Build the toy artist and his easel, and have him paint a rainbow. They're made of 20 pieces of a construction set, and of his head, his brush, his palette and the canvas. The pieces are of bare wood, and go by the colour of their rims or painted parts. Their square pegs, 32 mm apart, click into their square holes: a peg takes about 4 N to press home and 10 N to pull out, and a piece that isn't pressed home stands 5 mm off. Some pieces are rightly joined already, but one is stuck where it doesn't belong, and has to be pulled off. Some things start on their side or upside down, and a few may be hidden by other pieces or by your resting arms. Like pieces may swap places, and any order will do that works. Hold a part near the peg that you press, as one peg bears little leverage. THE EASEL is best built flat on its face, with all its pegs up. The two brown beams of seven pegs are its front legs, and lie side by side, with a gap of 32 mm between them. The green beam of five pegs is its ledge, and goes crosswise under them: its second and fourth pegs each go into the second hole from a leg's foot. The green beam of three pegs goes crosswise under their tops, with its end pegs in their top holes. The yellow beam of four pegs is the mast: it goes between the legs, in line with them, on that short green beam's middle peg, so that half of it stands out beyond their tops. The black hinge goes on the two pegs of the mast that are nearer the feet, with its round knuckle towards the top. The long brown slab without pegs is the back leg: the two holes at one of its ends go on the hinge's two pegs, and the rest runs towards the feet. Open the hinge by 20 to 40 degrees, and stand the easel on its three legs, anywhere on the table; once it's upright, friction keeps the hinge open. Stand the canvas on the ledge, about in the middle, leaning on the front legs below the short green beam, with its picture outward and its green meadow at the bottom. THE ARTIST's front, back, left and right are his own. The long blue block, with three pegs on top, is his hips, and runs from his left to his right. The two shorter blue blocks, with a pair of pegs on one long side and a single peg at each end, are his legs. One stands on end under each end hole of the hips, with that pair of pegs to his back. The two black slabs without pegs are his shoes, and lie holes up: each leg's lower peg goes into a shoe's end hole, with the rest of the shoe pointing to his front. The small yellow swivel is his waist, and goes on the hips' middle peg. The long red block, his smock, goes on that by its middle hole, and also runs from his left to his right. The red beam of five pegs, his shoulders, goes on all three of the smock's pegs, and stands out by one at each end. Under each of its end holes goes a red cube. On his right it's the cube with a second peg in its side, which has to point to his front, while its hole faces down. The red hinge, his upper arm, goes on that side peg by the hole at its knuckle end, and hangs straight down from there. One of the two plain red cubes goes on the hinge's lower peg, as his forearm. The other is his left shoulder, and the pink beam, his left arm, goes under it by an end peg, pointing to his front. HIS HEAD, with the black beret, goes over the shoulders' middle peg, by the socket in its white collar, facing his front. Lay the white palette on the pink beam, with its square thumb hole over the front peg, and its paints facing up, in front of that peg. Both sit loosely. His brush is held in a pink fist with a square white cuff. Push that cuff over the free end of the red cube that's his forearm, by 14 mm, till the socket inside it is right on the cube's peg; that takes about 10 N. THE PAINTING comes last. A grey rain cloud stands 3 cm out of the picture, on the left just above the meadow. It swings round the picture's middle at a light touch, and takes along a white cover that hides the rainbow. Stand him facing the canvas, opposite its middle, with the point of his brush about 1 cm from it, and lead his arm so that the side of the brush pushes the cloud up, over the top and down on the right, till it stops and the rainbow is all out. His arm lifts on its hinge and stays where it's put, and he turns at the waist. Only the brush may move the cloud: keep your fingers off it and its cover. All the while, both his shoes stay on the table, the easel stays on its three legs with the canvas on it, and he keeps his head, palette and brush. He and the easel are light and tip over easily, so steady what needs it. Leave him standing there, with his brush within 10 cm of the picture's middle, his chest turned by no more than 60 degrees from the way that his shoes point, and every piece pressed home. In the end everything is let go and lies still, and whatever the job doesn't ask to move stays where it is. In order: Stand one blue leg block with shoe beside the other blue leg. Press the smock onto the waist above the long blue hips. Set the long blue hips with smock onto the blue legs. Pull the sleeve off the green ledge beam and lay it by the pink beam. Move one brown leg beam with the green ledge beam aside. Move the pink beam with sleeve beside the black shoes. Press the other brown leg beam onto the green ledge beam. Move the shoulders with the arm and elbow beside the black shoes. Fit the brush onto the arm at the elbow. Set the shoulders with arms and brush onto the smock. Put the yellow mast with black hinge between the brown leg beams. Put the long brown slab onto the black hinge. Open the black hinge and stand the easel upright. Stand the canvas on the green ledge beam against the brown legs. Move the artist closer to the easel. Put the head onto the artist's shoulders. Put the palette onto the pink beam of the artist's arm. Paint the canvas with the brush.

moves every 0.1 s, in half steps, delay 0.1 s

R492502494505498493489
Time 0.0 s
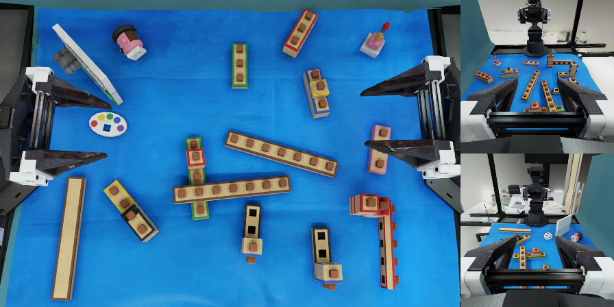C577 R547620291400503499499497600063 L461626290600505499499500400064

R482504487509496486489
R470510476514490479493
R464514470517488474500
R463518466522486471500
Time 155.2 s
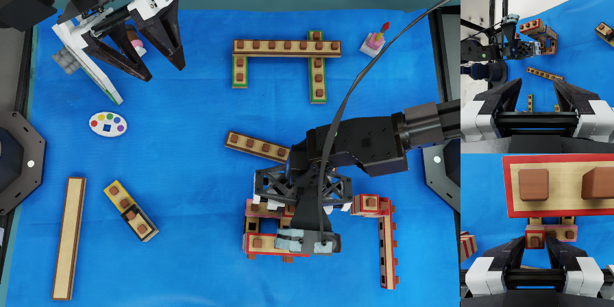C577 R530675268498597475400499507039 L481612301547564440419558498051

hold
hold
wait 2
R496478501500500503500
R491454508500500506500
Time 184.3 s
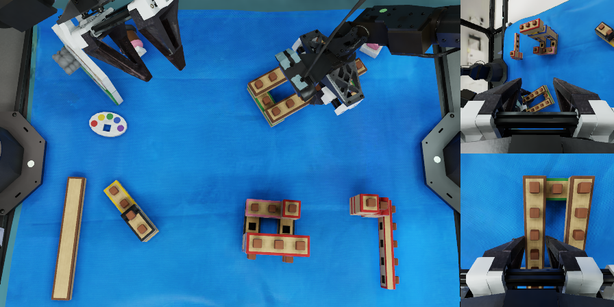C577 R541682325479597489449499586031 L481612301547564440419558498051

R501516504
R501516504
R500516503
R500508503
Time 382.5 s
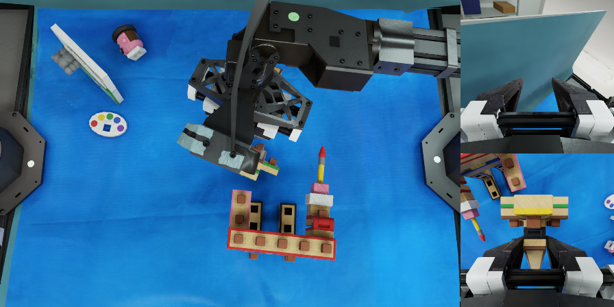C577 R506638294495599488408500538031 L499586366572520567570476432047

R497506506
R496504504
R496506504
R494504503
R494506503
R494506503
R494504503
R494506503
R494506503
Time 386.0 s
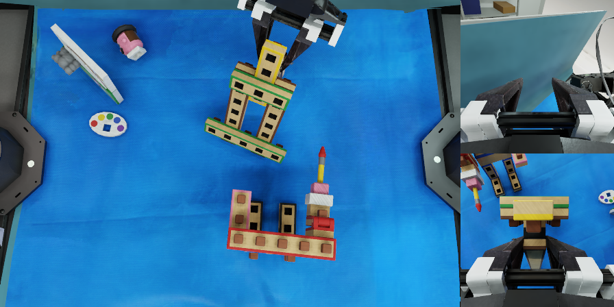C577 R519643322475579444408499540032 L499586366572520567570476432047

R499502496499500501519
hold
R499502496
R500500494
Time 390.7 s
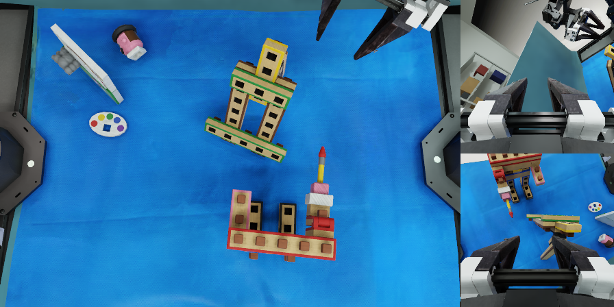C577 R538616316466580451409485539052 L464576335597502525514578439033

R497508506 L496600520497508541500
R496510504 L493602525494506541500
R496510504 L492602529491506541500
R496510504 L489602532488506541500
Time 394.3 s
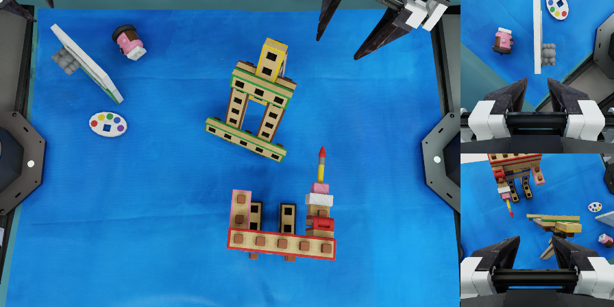C577 R538616316466580451409485539052 L424652347526593476430501429033

R496508504 L506526492493500498500
R497510506 L507518493494500500500
R497510506 L506516492493500498500
R497508506 L506514492493500498500
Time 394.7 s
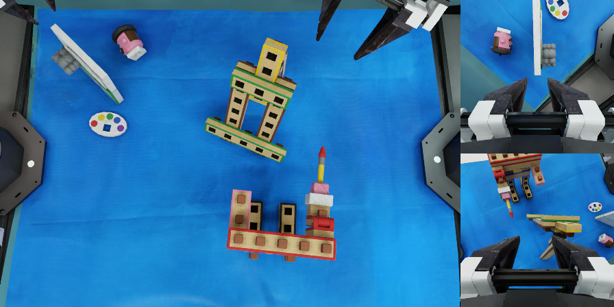C577 R538616316466580451409485539052 L424653347526593476430502429033

R496510504 L505514493494500500500
R496510504 L506514492494500500500
R497508506 L506514492494500500500
R497508506 L505514493493500498500
R497508506 L505514493493500498500
R496510504 L506514492494500500500
R496510504 L506514492494500500500
R496510504 L506514492494500500500
R497510506 L506514492494500500500
R497510506 L502528496493498498500
R496508504 L500544497492496500500
R497508503 L503554494490498501500
R496506501 L506554492492500500500
R497508506 L507542490492500500500
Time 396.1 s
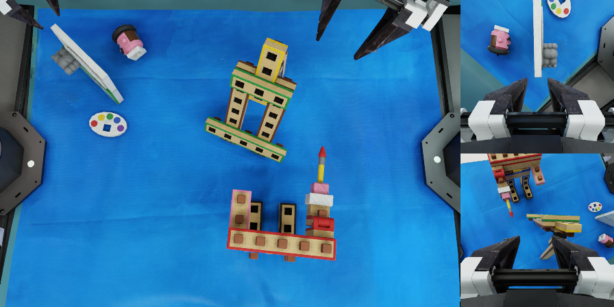C577 R538616316466580451409485539052 L424658347526593475430500429033

R496508504 L509538486492500500500
R497510506 L511536485493500498500
R496508504 L512534483493500498500
R496508504 L511532485494500500500
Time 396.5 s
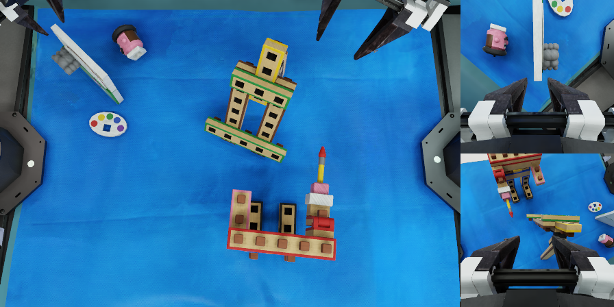C577 R538616316466580451409485539052 L424663347526593474430500428033

R497508503 L511530482494500500500
R496508504 L509530483493500498500
R496508504 L506518489494500500500
R497506503 L505510493497500500500
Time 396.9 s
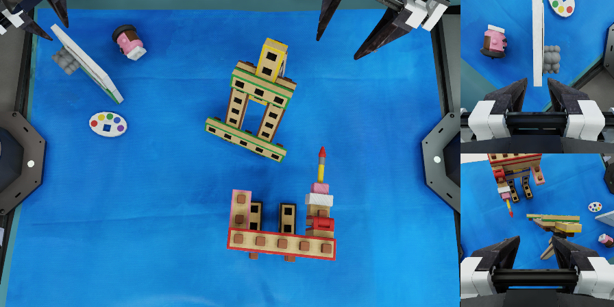C577 R538616316466580451409485539052 L425665346526593474430500428033

R498508504 L506508492497500500468
R496508504 L506508492496500498468
R496508504 L506508492496500498482
R497508503 L505510490496500498489
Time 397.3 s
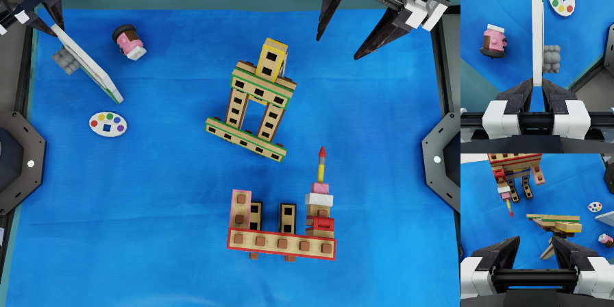C577 R538616316466580451409485539052 L425666346526593474430500428012

R496508504 L505508493497500500489
R496508504 L506508492496500498489
R496508504 L506508492
R496506504 L506508492
R497506506 L506508492
R497508506 L506508492
R496508504 L506508492
R496508504 L505508493
R496506504 L502508493
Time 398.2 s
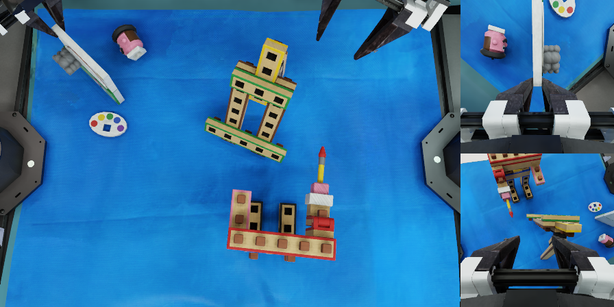C577 R538616316466580451409485539052 L425666346526593474430500428012

R496508504 L505508493
R496508504 L503508494
R496508504 L503508494
R497508506 L505508493
R497508506 L505508493
R496508504 L503508494
R496508504 L503508494
R497508503 L505508493
R498508504 L503508492
R496508504 L503508494
R499482501505502506500 L502484496
R501460499511502512500 L501462499497498500490
R510444493514500515500 L514446495503496500490
R513440488515500516500 L527438491508496500490
R510454491511500512500 L546442479513494499490
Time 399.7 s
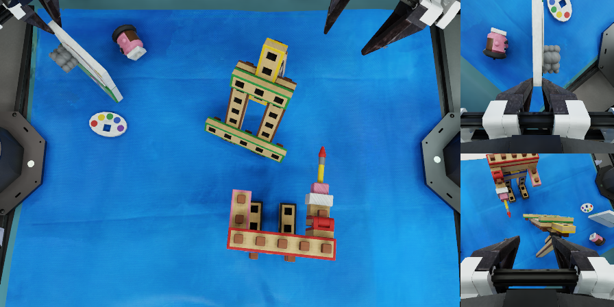C577 R539610315460580456411477538052 L426660345526593474432499427012

R503468494508500509500 L559446473514492498490
R499480499504500504500 L558452474514492498490
R494490500 L556452470514492495490
R494496503 L554450464513490493490
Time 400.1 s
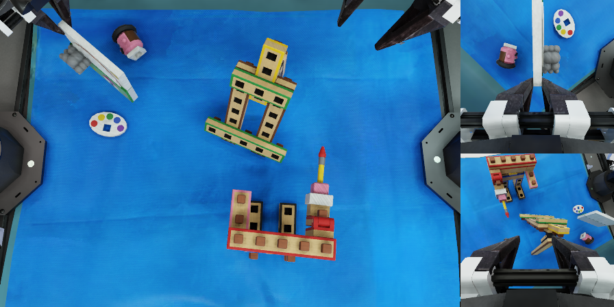C577 R541605313456580460412470537052 L435652340527594481436503424012

R494498503 L554450464512490492490
R494498503 L558452463509490492490
R493498501 L564454463506490492490
R494498503 L562456464505492490490
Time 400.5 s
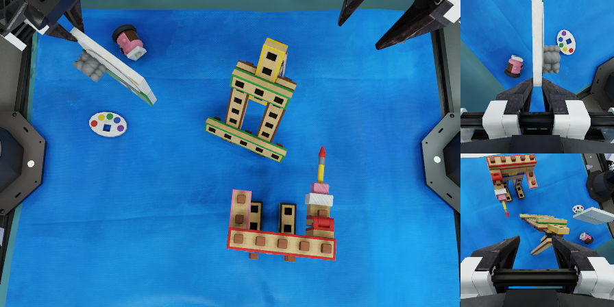C577 R541604313456580460412470537052 L443645333530595487441508419012

R494498500 L565460464502492490490
R494498503 L571464467500490492490
R494498503 L571468470499492493490
R494498503 L573474470497492494490
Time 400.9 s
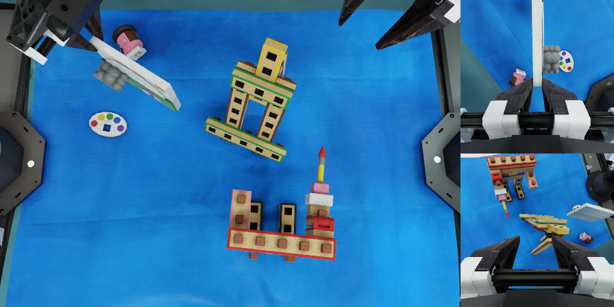C577 R541604313456580460412470537052 L454639326534593489446510416012

R494500503 L576478471495492494490
R493500501 L576480471495492494490
R494498503 L578486469493492495490
R494500503 L581490466493492498490
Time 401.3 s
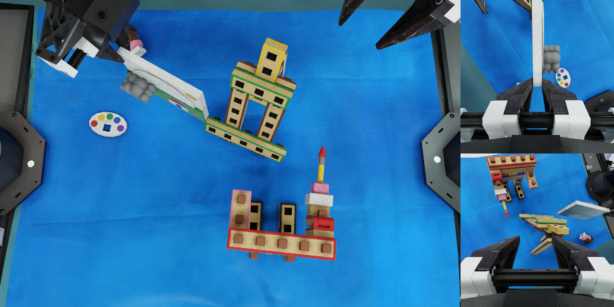C577 R541604313456580460412470537052 L465637320535593488451507413012

R494500503 L579492468493494498490
R493500501 L578494463493494498490
R494500503 L577496462493494498490
R493500501 L574498462493494498490
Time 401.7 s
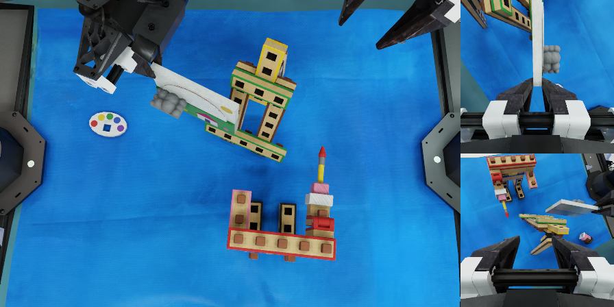C577 R541604313456580460412470537052 L478637314535593484455502411012

R493500501 L572500458493494498490
R493500501 L567498457493494498490
R494500503 L561498460496494498490
R494500503 L546496471
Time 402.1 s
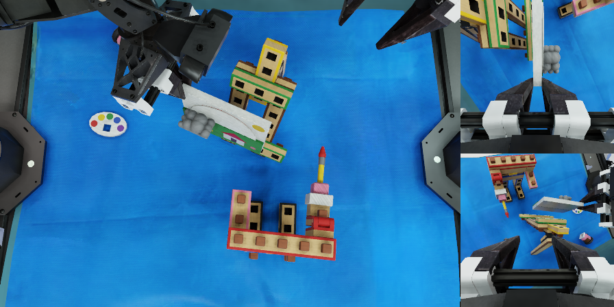C577 R541604313456580460412470537052 L488638306533592481458496409012

R493502501 L536504489499498496490
R494502500 L528510501
R494502503 L525512507499496496490
R494502503 L522510509
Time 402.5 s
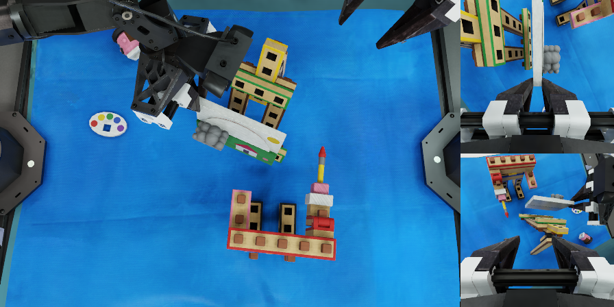C577 R541604313455580460412470537052 L493641303532593480459495409012

R494502503 L518508508499498499490
R494502503 L515502508
R494504503 L512498510
R494502503 L512498513
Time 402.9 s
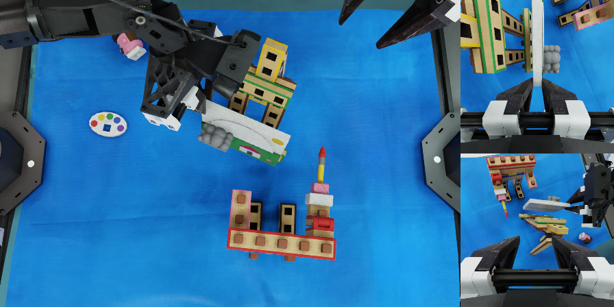C577 R541604313455580460412470537052 L495644303531593479459493409012

R496502501 L509502516
R494502503 L511502517
R494502503 L508500514
R494504503 L507498510
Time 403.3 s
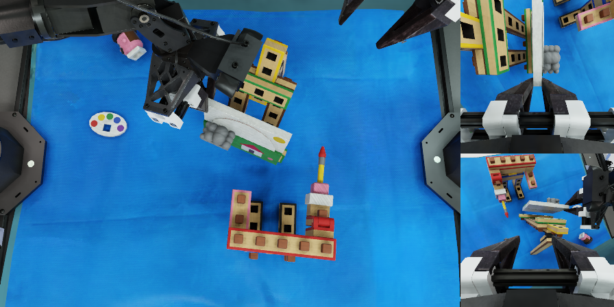C577 R541604313455580460412470537052 L495645304532593479459494409012

R494504503 L504496507
R493504501 L504498507
R494502503 L504498507
R496502501 L505496506
R494504503 L504496507
R494504503 L504496507
R496502501 L504496507
R494502500 L504496507
R494504503 L504496507
R494504503 L504496507
R494504503 L504496507
R494504503 L504504516
R494502503 L505514523
R494504503 L503512521
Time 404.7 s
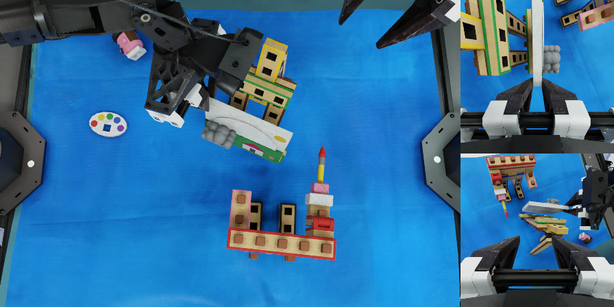C577 R541604313455580460412470537052 L496646305532592479459494409012

R496502501 L505512523
L505510523499496496490
L508508523499496496490
L508502520497496497490
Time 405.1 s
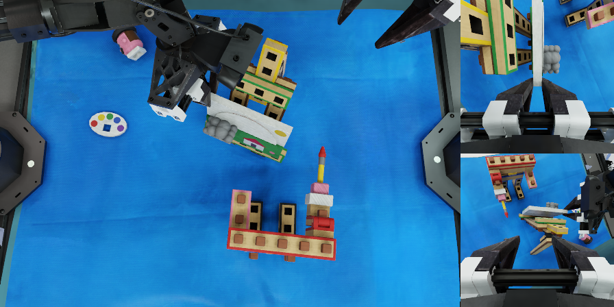C577 R541604313456580460412470537052 L496648308533592479459494409012

L509498516
L509498513496498498490
L511496515
L508500509
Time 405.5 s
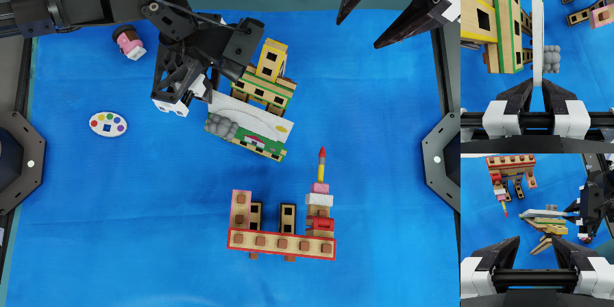C577 R540604313456580460412470537052 L497649310532592477460491409012

L505504506
L505504506
L504504504
L503504503
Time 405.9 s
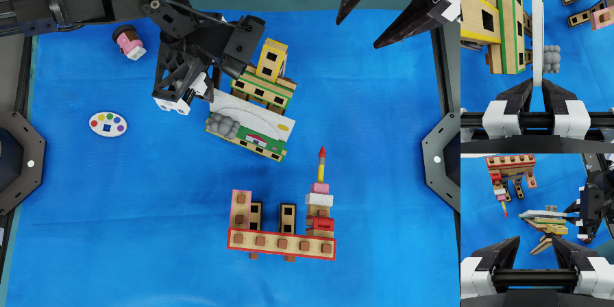C577 R540604314456580460412470537052 L497649310533592477460491409012

L503504503
L501502501
L503504503
L500504503
hold
L500504503
L501502504
hold
L500504503
L500504503
L500504503
L500504503
L501504501
L501504504
L502500509494500503490
L505494514490500504490
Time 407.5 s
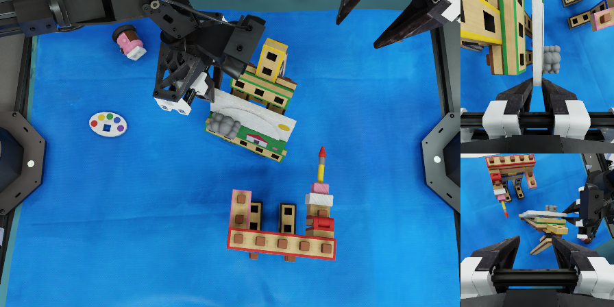C577 R540604314456580460412470537052 L498649310534591477461491409012

L506496516486500505490
L508496517484498506490
L508496517484498506490
L506496516484500506490
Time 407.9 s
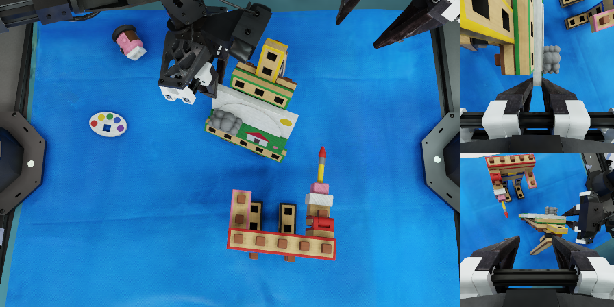C577 R540604314456580460412470537052 L499650312530590469462482409012

L505494514487500504490
L505494514489500502490
L504496504493500501490
L501496499
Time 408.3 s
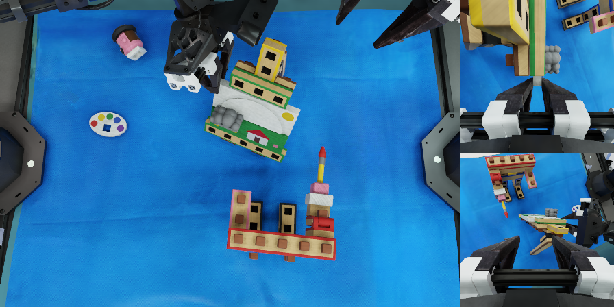C577 R540604314456580460412470537052 L499651314527588462463473411012

L501496499500502500518
L500498497500502500518
L501498499500500500514
L501492499
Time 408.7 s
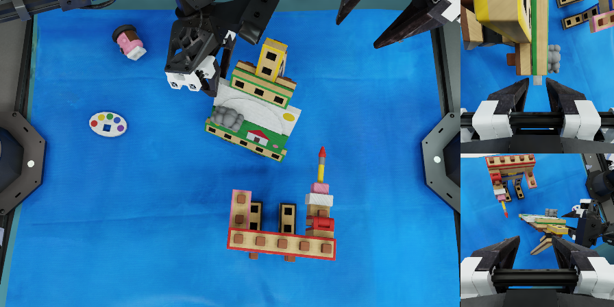C577 R540604314456580460412470537052 L499651314526588461463472411028

L501492499
L501492499
L501492499
L501494499
L503492500
L500494497
L501492499
L501492499
L503492497
L503492497
L501492499
L501492499
L501492499
L503492500
L503492500
L501494499
L501492499
L503492497
R504482496504500504500 L499486501
R510466493509500510500 L494480503502500496500
R518446487513500518500 L494466508
R523432481516500520500 L494452514503498494500
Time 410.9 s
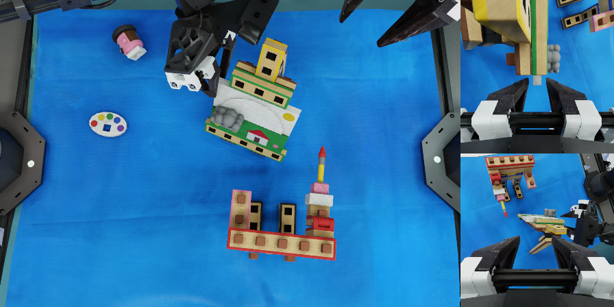C577 R541601313454580462413467536052 L499651314526588461463472412028

R519444482513500518500 L491432519503498494500
R513458488511500512500 L486420526505496493500
R506476495505500506500 L488404519503498494500
R502488496 L490394512503498494500
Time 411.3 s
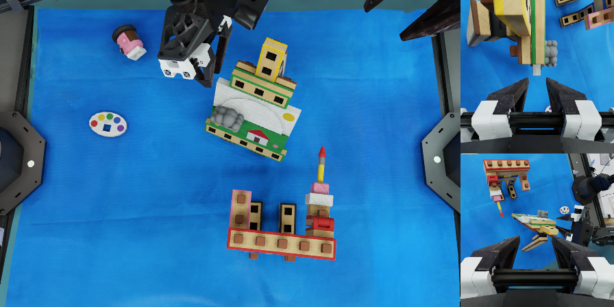C577 R545593310447578467416457534052 L497645317526589461463472412028

R500494497 L494412505503498494500
R499494499 L505418487506498497524
R499494499 L515416472508496500524
R500494497 L518430467507498499513
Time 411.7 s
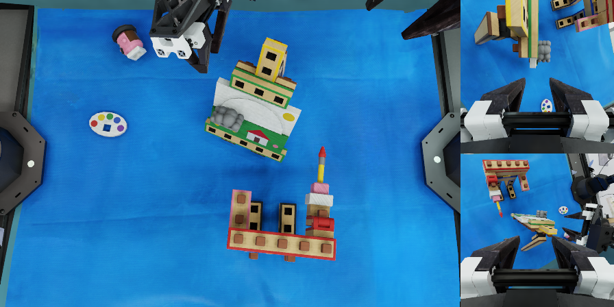C577 R545593310446578468416457534052 L497632318526589463465473410045

R500496497 L526450449510498499500
R499494499 L535460441514492498500
R500496497 L538462435516490496500
R500496497 L537464428514490495500
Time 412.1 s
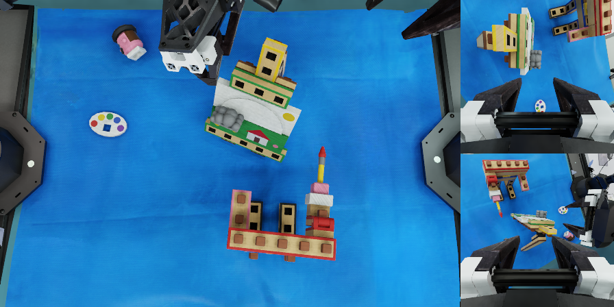C577 R545593310446578468416457534052 L501625310526592470469478407051

R499496499 L536466426514490492500
R499496499 L532470432512490492500
R500496497 L530468429512490489500
R500496497 L527468429512488489500
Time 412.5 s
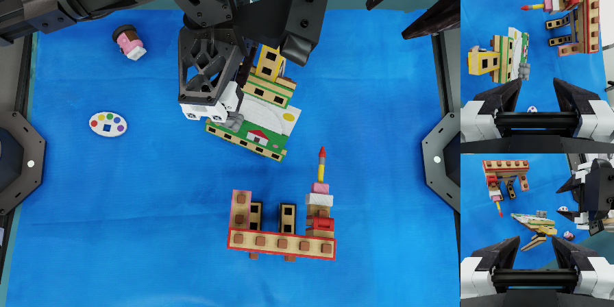C577 R545593310446578468416457534052 L507622297529593478475485404051

R499496499 L525466430510490488500
R500496497 L521464426509492486500
R500496497 L521462426508490485500
R499496499 L518462429506490483500
